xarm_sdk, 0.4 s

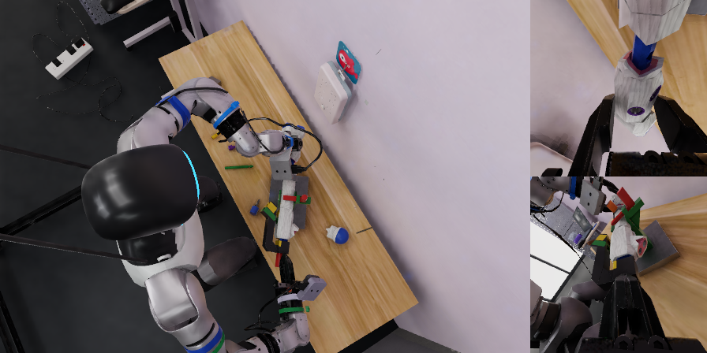R 213 -116 114, 18 96 -22, 66 -28 -70, 0. L 322 155 122, 44 18 -88, -86 38 -35, 40. Camera 148 -161 1067, 8 26 -96, 95 -30 0
right.set_servo_cartesian([213.2, -116.5, 114.5, -107.4, -43.2, 1.5])
right.set_gripper_position(0)
left.set_servo_cartesian([321.9, 154.7, 122.0, -158.0, 18.8, -106.3])
left.set_gripper_position(426)

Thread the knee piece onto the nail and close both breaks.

right.set_servo_cartesian([212.7, -118.5, 115.9, -107.0, -43.3, 1.6])
right.set_gripper_position(426)
left.set_servo_cartesian([322.0, 154.8, 122.4, -157.6, 19.1, -105.9])
left.set_gripper_position(0)
